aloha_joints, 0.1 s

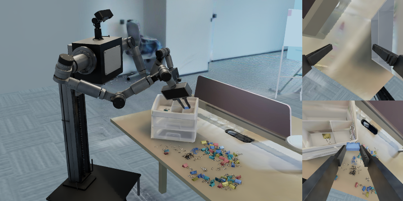R joints 156 -110 -102 -52 19 87 -56, 539 51 249, 35 45 -82, 94 -17 31, 30. L joints -108 -85 106 -134 -10 133 -23, 391 391 206, 29 -3 -96, 1 -100 4, 92. Camera 944 -1678 932, -32 88 -34, 94 34 0
[-1.892, -1.486, 1.845, -2.333, -0.167, 2.318, -0.410, 1.00, 2.725, -1.928, -1.788, -0.900, 0.329, 1.523, -0.970, 0.33]

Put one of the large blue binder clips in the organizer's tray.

[-1.892, -1.486, 1.845, -2.333, -0.167, 2.318, -0.410, 1.00, 2.807, -2.004, -1.765, -0.700, 0.325, 1.423, -1.040, 0.29]
